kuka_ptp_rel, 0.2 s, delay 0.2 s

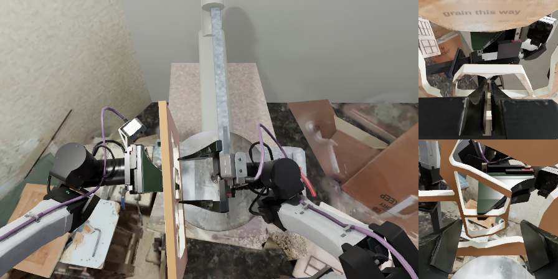R joints 28 88 34 74 -64 4, 239 -7 619, -6 99 15, 97 2 24, 87. L joints -25 85 39 48 62 -77, 230 18 622, 4 -100 1, -25 0 97, 4. Camera 51 -49 1184, 45 -2 -89, -4 -100 1

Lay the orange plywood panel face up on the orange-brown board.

R: PTP_REL {A1 -4.20, A2 -6.84, A3 -0.73, A4 -14.16, A5 2.58, A6 -1.57}
R: GRIP(86.9)
L: PTP_REL {A1 0.96, A2 -0.42, A3 -0.22, A4 -2.34, A5 0.37, A6 2.16}
L: GRIP(0.0)
